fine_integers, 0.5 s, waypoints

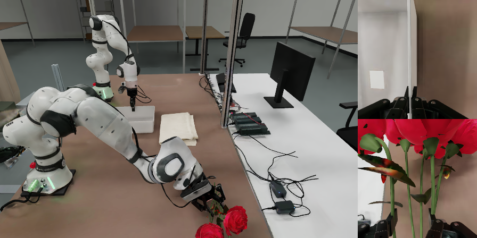R 774 -810 107, 54 -35 -77, -83 -4 -56, 53. L 306 140 79, -1 -12 -99, -3 99 -12, 4. Camera 594 -1415 886, 3 87 -50, 100 -4 0
77393,-81004,10682,-19119,20524,-9844,5282,30647,14020,7883,455,-31230,1863,411

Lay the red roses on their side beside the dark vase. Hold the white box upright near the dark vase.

78014,-80850,10629,-18818,20608,-10126,1466,31077,14017,7516,637,-31388,1738,0
